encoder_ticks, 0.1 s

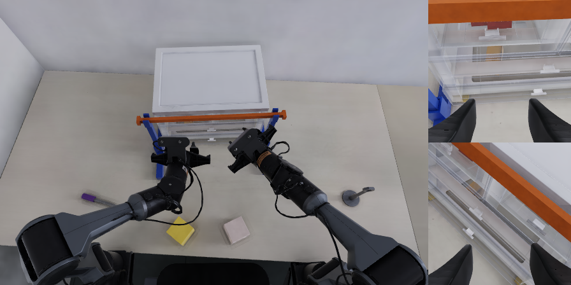R joints 27 85 -49 -43 1 22, 356 -63 213, 71 45 -55, 67 -67 31, 48. L joints -55 90 -48 75 40 -109, 336 98 181, 81 -1 -59, 1 -100 3, 43. Camera 10 -6 937, 41 2 -91, 5 -100 0
2352,3010,1489,1562,2061,2296,48,1427,3074,1505,2907,2499,811,43

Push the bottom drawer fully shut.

2388,3016,1461,1486,2162,2524,48,1427,3080,1499,2907,2515,821,45
